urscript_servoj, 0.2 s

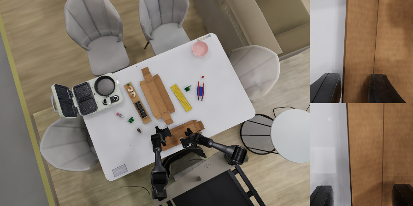R joints 41 101 -60 3 47 -49, 241 -70 22, 1 11 -99, 100 -2 1, 49. L joints -21 116 -77 -19 52 81, 357 103 21, -1 -25 -97, -100 3 1, 20. Camera 401 135 1497, 13 -5 -99, -42 -91 -1
servoj([0.7141, 1.7715, -1.0469, 0.0469, 0.8131, -0.8546]) # right
rq_move(105) # right
servoj([-0.3659, 2.0201, -1.3442, -0.3341, 0.9110, 1.4209]) # left
rq_move(193) # left

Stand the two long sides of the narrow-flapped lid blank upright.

servoj([0.7158, 1.7752, -1.0381, 0.0503, 0.8053, -0.8498]) # right
rq_move(106) # right
servoj([-0.3684, 2.0235, -1.3507, -0.3225, 0.9111, 1.4113]) # left
rq_move(232) # left
